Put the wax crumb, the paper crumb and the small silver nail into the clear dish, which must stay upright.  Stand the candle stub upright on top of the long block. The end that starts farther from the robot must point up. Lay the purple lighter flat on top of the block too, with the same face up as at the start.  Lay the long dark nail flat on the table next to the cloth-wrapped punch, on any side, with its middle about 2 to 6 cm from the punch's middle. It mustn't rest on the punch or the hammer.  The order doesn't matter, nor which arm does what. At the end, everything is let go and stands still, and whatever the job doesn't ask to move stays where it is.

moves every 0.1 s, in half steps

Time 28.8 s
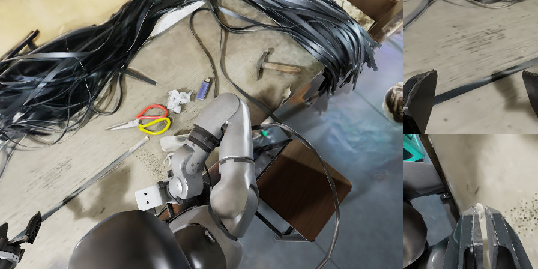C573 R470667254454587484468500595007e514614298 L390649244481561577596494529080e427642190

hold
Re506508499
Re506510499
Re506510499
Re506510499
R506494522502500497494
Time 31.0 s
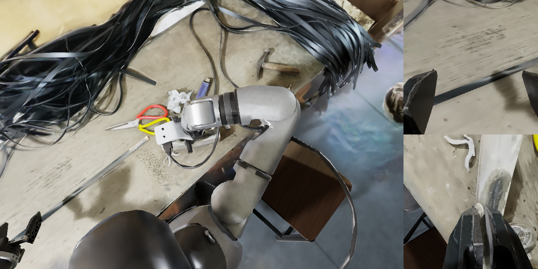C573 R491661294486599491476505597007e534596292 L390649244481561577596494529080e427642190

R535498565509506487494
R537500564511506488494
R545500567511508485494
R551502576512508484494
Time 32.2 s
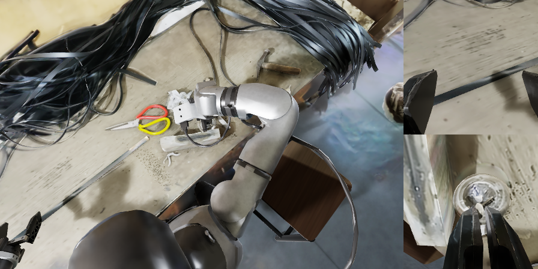C573 R504670310502600497482503598007e534598293 L390649244481561577596494529080e427642190

R500516510
R500512510
R500512510
R500512510
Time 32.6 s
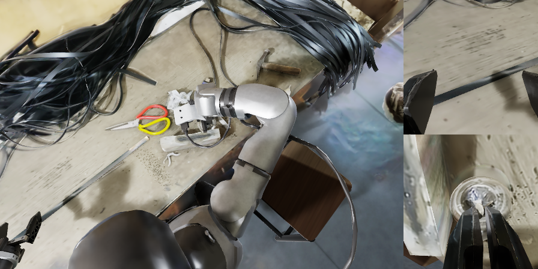C573 R504672310502600498481502598007e534600294 L390649244481561577596494529080e427642190

R500510510
R500504510e504510501
R501500508
R496494512
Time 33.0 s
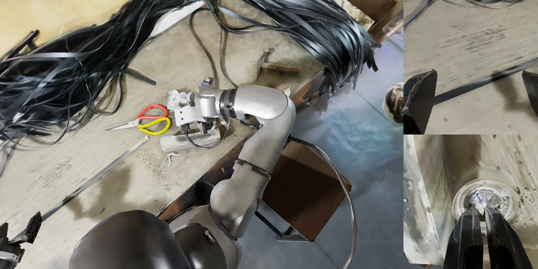C573 R504674310502600496482504598007e534601294 L390649244481561577596494529080e427642190

R497494515506500502494
R498496513
R500496510
R500498507
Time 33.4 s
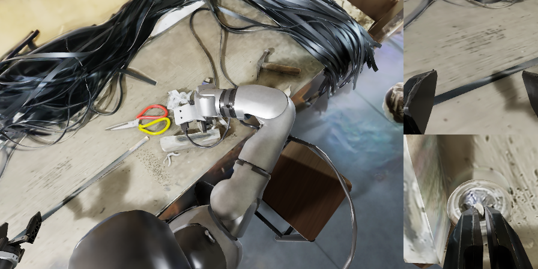C573 R504673311501600498482502598007e534601294 L390649244481561577596494529080e427642190

R502498504
hold
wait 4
R500500500500500500514
R500500500500500500510
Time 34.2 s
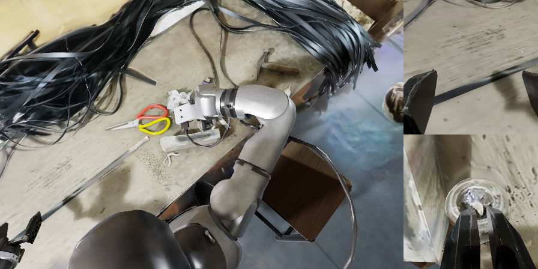C573 R504673311501600499482501598013e534601294 L390649244481561577596494529080e427642190

R500500500500500500506
hold
hold
hold
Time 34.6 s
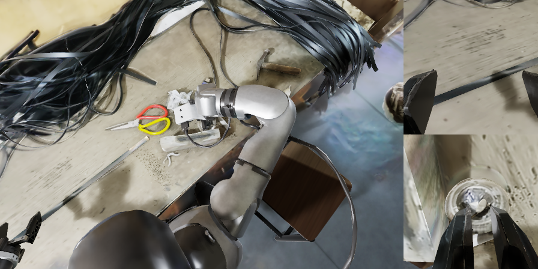C573 R504673311501600499482501598017e534601294 L390649244481561577596494529080e427642190

R500484500
R500468500
R483448493500496503500
R467436484498492506500
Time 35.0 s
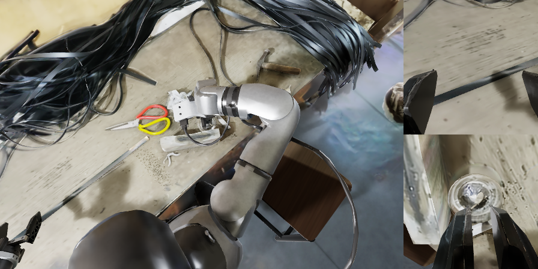C573 R502667311500600499482501598017e534599293 L390649244481561577596494529080e427642190

R447452471496488509508
R436474466495488511508
R429490461492488511500
R423492459492486514500
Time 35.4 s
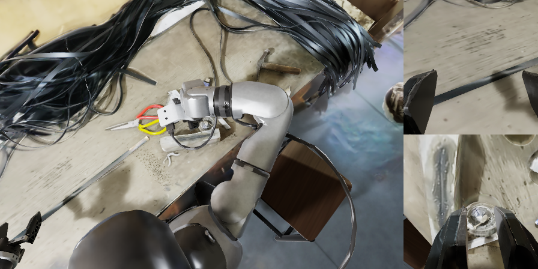C573 R492662306494600496473502596024e531598295 L390649244481561577596494529080e427642190

R422494461492486514500
R421496460493486517500
R443496473495492511500e472518512
R443496473495492511500e470520510
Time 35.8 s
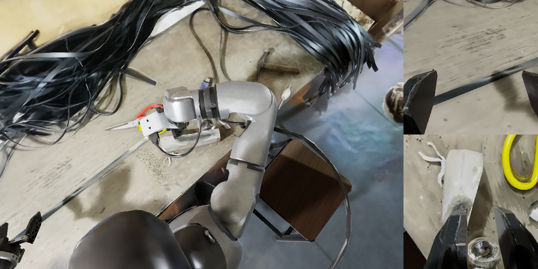C573 R480662299487599491466505594024e524600297 L390649244481561577596494529080e427642190

R435496470495490514500
R421494465495486516500
R446496473496490512500
R444500472495490511500
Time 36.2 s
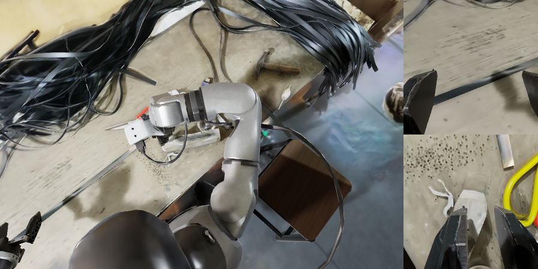C573 R469662295481597488459504591024e517604298 L390649244481561577596494529080e427642190

R435502470495490514500
R421506460491486516500
R446502473495492511500
R443502473496490512500
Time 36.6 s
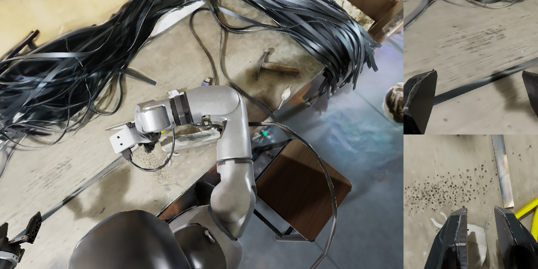C573 R459664289476596483453504588024e510607298 L390649244481561577596494529080e427642190

R435504467495488514500
R421506460493484517500
R442502478498492513500e466524493
R449502482497492510500e469524492
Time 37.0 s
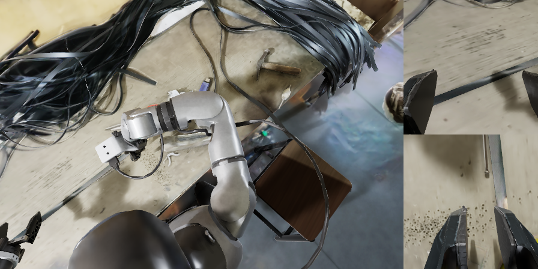C573 R448666283471593477446504584024e503611297 L390649244481561577596494529080e427642190

R450500481497492510500
R448498480498490513500
R454498482497492510500
R463498483499492509500
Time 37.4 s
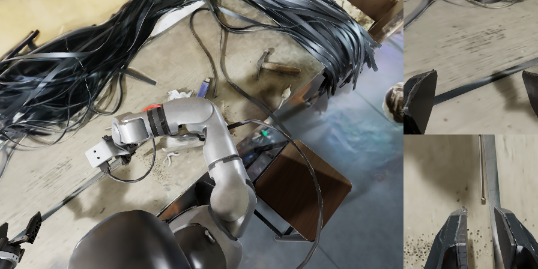C573 R441667280467591474443503582024e498614295 L390649244481561577596494529080e427642190

R471498486500494507500
R477496488500494507500
R477496488499494504500
R478496489499494504500
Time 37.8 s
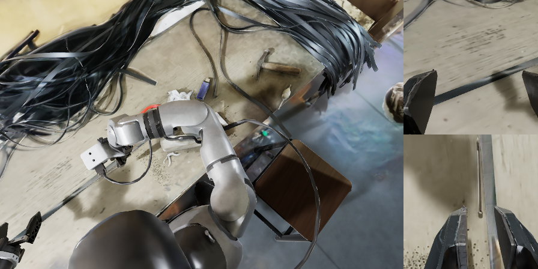C573 R438668278466590472441503581024e496615294 L390649244481561577596494529080e427642190

R479496488499494504500
R478494489500494507500
R481494489501494506500
R487492491
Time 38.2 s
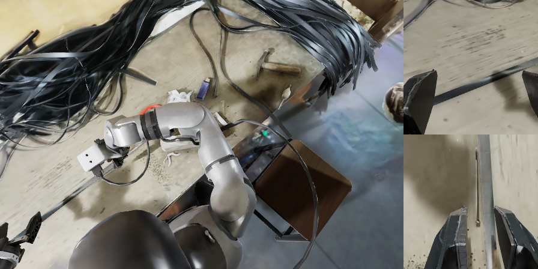C573 R435668278465589471440502580024e494615294 L390649244481561577596494529080e427642190

R493494493
R495492494
R493492493
R494492495
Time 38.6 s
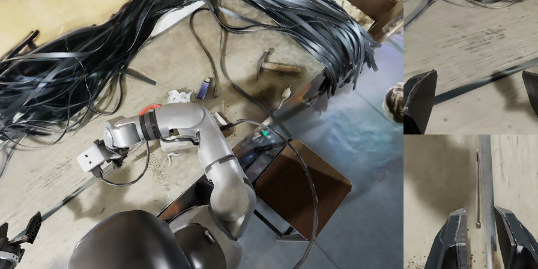C573 R435668277464589471439501579024e494615293 L390649244481561577596494529080e427642190

R495494496
R496496495
R498498496
hold
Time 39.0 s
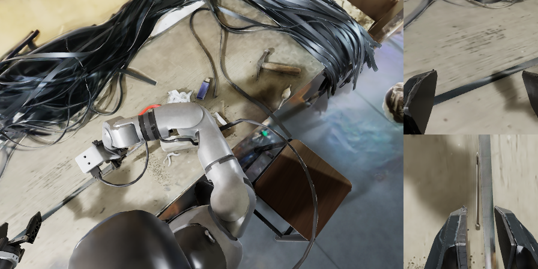C573 R434667277464589471439501579024e494615293 L390649244481561577596494529080e427642190

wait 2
R504510498
R507522497
R508530496
R507532497
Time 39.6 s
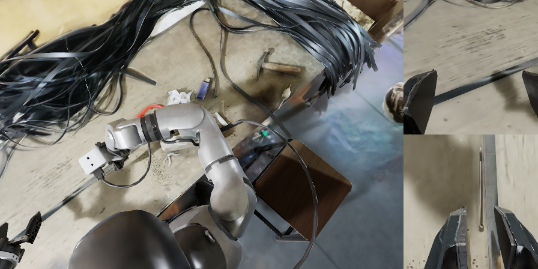C573 R435670276464589471439501579024e494617293 L390649244481561577596494529080e427642190

R504526498500498500500
R506524499
R504520501
R504520501
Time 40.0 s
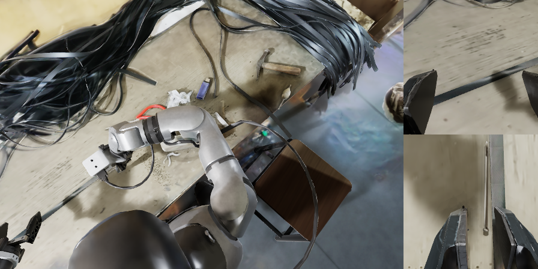C573 R436674276465589470438501578024e495619293 L390649244481561577596494529080e427642190

R500520503
R500518503
R500514503
R503512502
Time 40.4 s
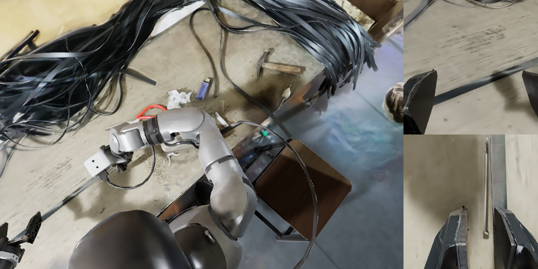C573 R436676276464589470438501578024e495620293 L390649244481561577596494529080e427642190

R503508502
R503506502
R502506501500500500486
R503506502500500500486
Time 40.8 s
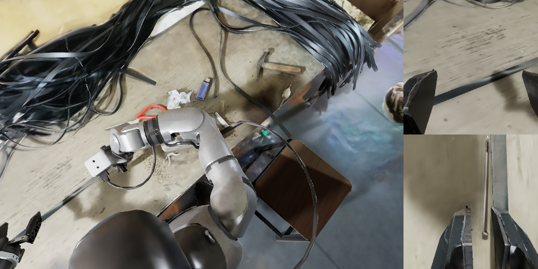C573 R436676276464589470438501578014e495620293 L390649244481561577596494529080e427642190

R503504502500500500492
hold
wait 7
R500502500
R500504500
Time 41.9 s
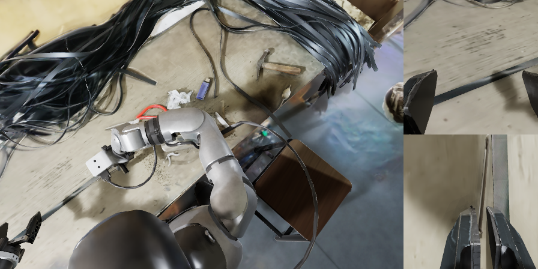C573 R436677276464589470438501578009e495621293 L390649244481561577596494529080e427642190

R500504500
R498504499
R501504498
R500504500
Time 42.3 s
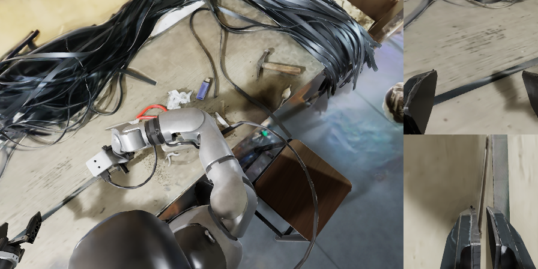C573 R436677276464588470437501578009e495621293 L390649244481561577596494529080e427642190

R501504498501500498491
R501504498500500497491
R501504498500500497495
R501504498500500497495
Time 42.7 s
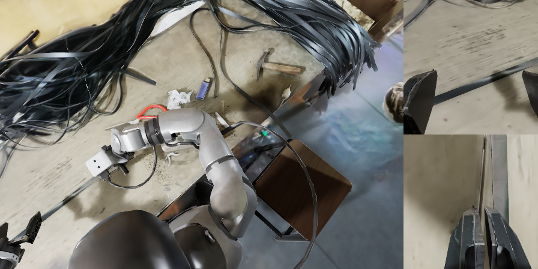C573 R436677276464588470437501578006e495621293 L390649244481561577596494529080e427642190

R503504500501500498495
R503482500
R503462500
R501444498
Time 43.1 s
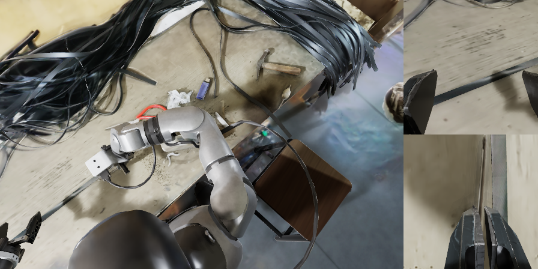C573 R437675277466590473437500578005e495619293 L390649244481561577596494529080e427642190

R495432496
R495450494
R496472495
R495486496
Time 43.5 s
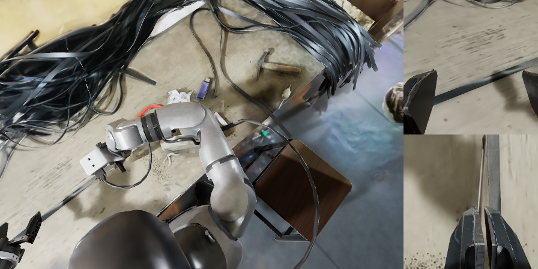C573 R437669276466590472438501578005e495616294 L390649244481561577596494529080e427642190

R494488498
R494488498
R494490498
R496492499
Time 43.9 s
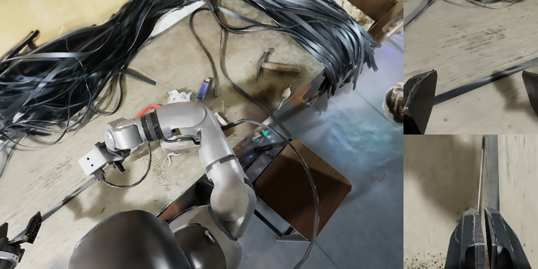C573 R436668276465589472438500578005e495615294 L390649244481561577596494529080e427642190

R498496499
hold
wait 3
R509498511500508500496
R516496522501514498496
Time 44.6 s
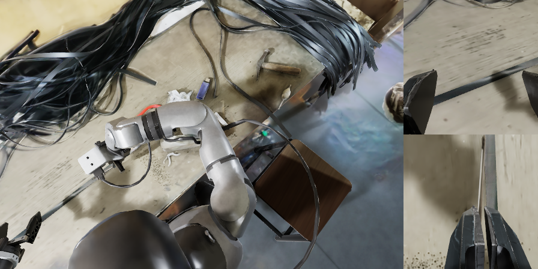C573 R437667277464589472439500579005e496615294 L390649244481561577596494529080e427642190

R535494540501526496496
R548494550499534494496
R539494538499526494496
R539492535499526494496
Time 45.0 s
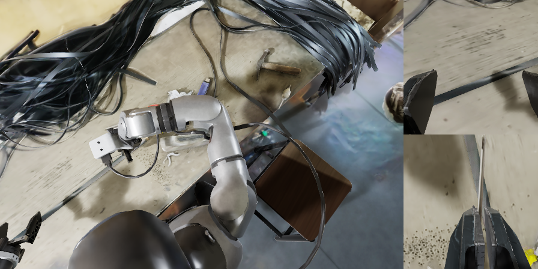C573 R443665285462590480454501589005e503614297 L390649244481561577596494529080e427642190

R544492544501532496496
R541494542501528496496
R543494536501528496496
R547494544501534496496
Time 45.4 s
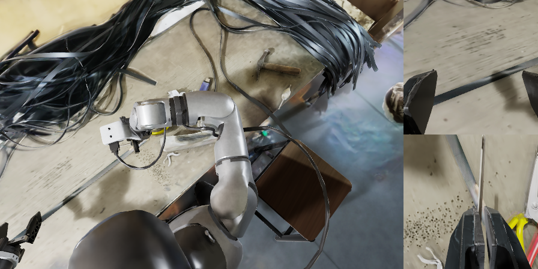C573 R451664294460591489472500596005e510613298 L390649244481561577596494529080e427642190

R543498536498528496496
R543496536498528496496
R551496542498534496496
R544498534498528496496
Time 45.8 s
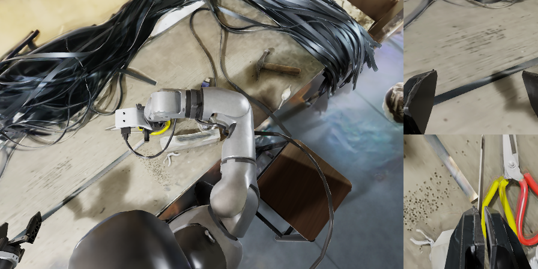C573 R459663302461592496492500600005e517613298 L390649244481561577596494529080e427642190

R544496532498530496496
R551496539500534497496
R545498533498528496496
R547498531498530499496
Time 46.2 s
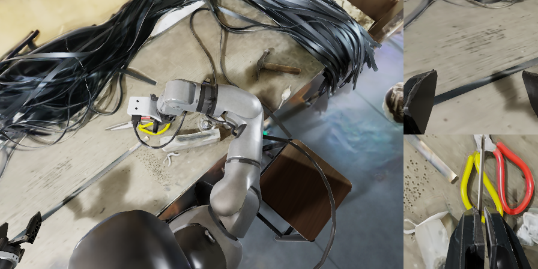C573 R467661308462592504509500600005e523613298 L390649244481561577596494529080e427642190

R556500535497536498496
R547500527497530498496e535484493
R544498527498530499496e533480492
R557504531497536498496
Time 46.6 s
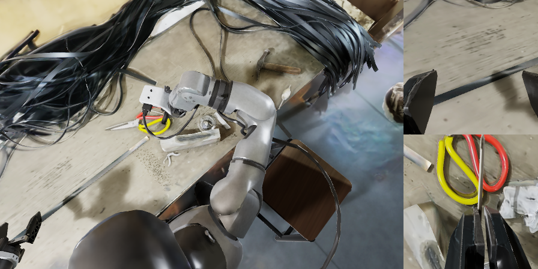C573 R475661314464593511529499596005e529610296 L390649244481561577596494529080e427642190

R546508521496528499496
R548504522497530500496
R557500531497536500496
R547502524498530499496
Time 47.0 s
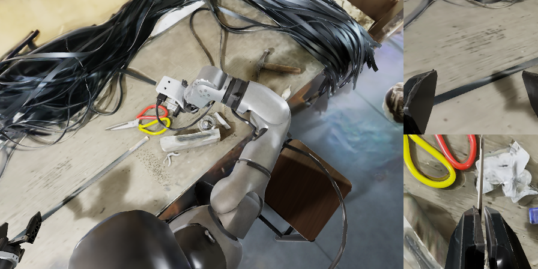C573 R485661319468593517547500588005e536608294 L390649244481561577596494529080e427642190

R548502520499532502496
R561504522499538502496
R549502518499528502496
R544502517498530503496
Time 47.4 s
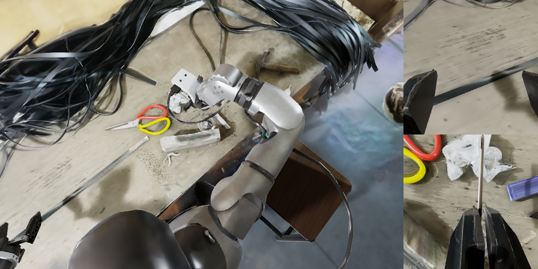C573 R493661323471593523562500578005e541606291 L390649244481561577596494529080e427642190

R562504523499538502496
R553506519500530500496
R549500521502530504496
R560500523503538502496
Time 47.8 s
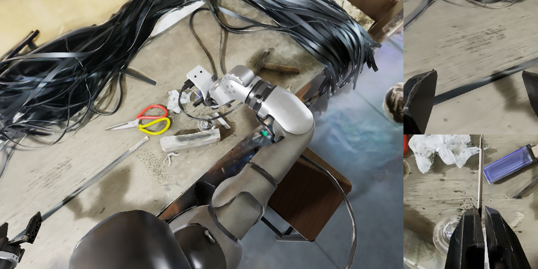C573 R504664325476593527576500565005e545607288 L390649244481561577596494529080e427642190

R549496521502530501496e522552486
R544478527508530506496
R570484529510538500496
R558500515503530500496
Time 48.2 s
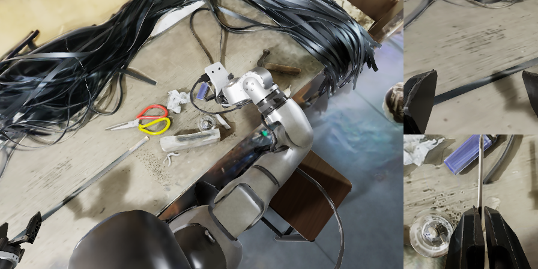C573 R513664329480592533588502547005e549617284 L390649244481561577596494529080e427642190

R560494516504530501496
R574500514502536497496
R559506508501530498496
R559504508501530498496
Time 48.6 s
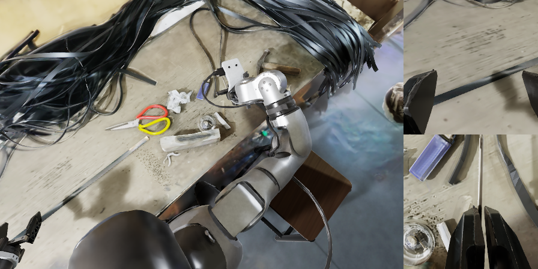C573 R522663332486591539595502531005e550622282 L390649244481561577596494529080e427642190

R575506510502536497496
R561508505500530497496
R563506506501532498496
R574510507502536497496e517498480
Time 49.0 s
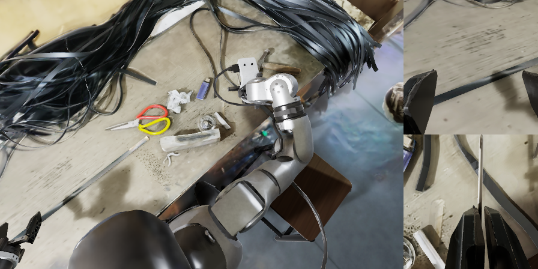C573 R532664333494591542599502512005e552624279 L390649244481561577596494529080e427642190

R562510503500528497496e515498483
R564508504502530497496
R575510505502536497496
R565510503501530496496
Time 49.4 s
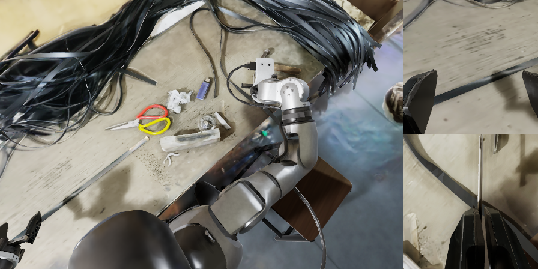C573 R543665335501590544600503492005e554624276 L390649244481561577596494529080e427642190

R568512502501532496496
R572514500501534496496e499516494
R564512500499528494496e495518496
R552522496497520493496
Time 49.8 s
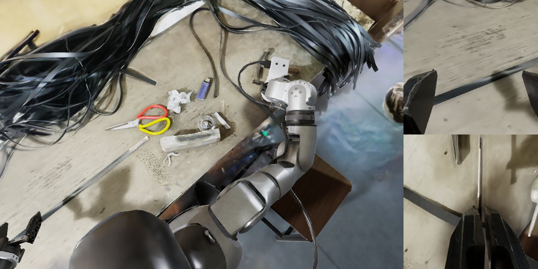C573 R551667337508589545597504475005e553627276 L390649244481561577596494529080e427642190

R546530491497514490496
R537534493497512493496
R527530493497508493496
R520530490497504493496
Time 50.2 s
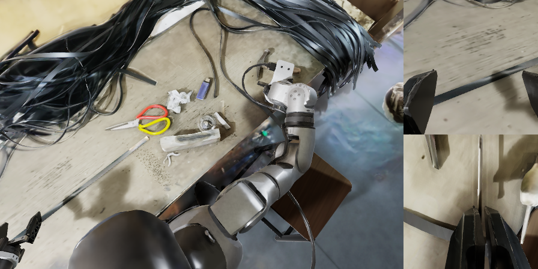C573 R555671337511589545595504469005e553628275 L390649244481561577596494529080e427642190

R514528491497500493496
R513524492496498492496
R511522491496498492496
R513520489495500494496
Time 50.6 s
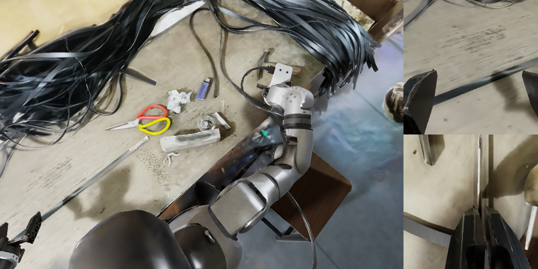C573 R556674337512589545595503469005e553630275 L390649244481561577596494529080e427642190

R511518491496500495496
R511518491496498495496
R511514491497498493496
R511512491496500492496
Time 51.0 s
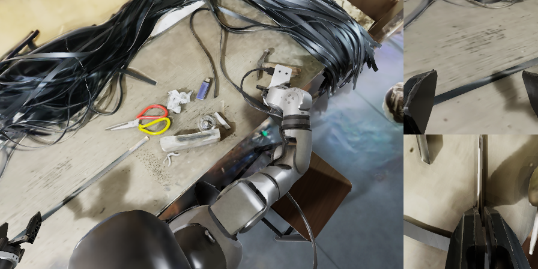C573 R556676337511589545595504469005e553630275 L390649244481561577596494529080e427642190

R513510489496500492496
R511506491495498494496
R511506491496498495496
R513506489495498494496
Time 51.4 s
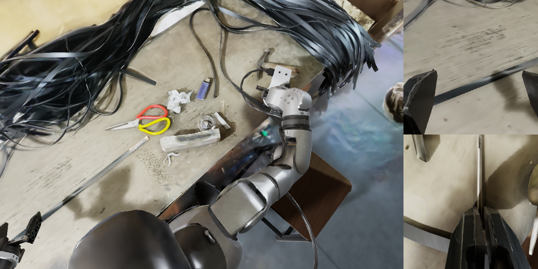C573 R556677336512589544595503468005e553630274 L390649244481561577596494529080e427642190

R509502491497498493496
R506502495
R502502497
hold
